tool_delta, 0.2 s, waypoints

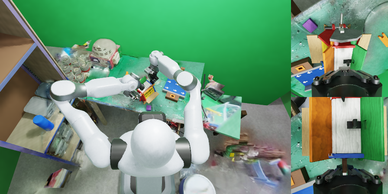R 62 1150 749, -7 99 -7, -72 0 70, 12. L -15 1040 662, 24 85 48, -77 -14 63, 0. Camera 1247, 1 88 48, 100 -1 0

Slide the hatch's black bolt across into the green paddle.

R500500500500500500488 L496500502499502500500
